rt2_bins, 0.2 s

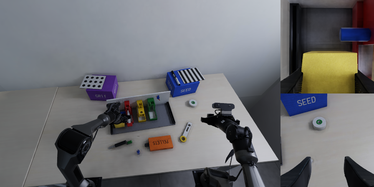R 258 -358 217, 70 -13 -70, -17 -99 1, 46. L 361 157 52, 34 2 -94, 8 -100 1, 55. Camera -77 17 874, 62 -1 -79, -6 -100 -3

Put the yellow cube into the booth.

0 128 128 128 128 128 128 135 128 128 128 128 128 128 125
